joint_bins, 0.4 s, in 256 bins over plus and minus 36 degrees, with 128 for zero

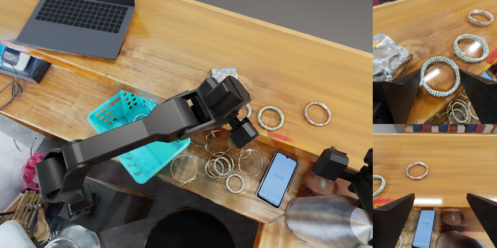R joints 1 70 75 -45 0 0, 351 -307 286, 77 1 -64, 2 -100 0, 86. L joints -43 107 101 -36 -6 -6, 394 -34 233, 61 -42 -67, -57 -82 0, 57. Camera 115 3 779, 32 13 -94, 38 -93 0

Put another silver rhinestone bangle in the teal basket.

128 128 128 128 128 128 255 128 128 132 124 128 128 48
